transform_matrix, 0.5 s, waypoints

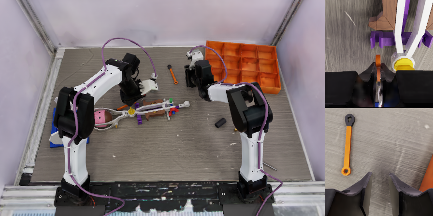R 525 -129 41, 83 26 -50, 29 -96 -1, 27. L 377 136 59, 4 -24 -97, -98 -19 1, 6. Camera -162 -9 962, 49 1 -87, -1 -100 -2
right matrix: 0.482 0.294 0.825 0.525 0.139 -0.956 0.259 -0.129 0.865 -0.010 -0.502 0.041; gripper: 0.027
left matrix: 0.188 -0.981 0.038 0.377 -0.951 -0.192 -0.244 0.136 0.247 0.010 -0.969 0.059; gripper: 0.006

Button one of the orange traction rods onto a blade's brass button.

right matrix: 0.486 0.297 0.822 0.524 0.144 -0.955 0.259 -0.129 0.862 -0.008 -0.507 0.040
left matrix: 0.201 -0.979 0.015 0.380 -0.976 -0.202 -0.087 0.131 0.088 0.003 -0.996 0.044; gripper: 0.003
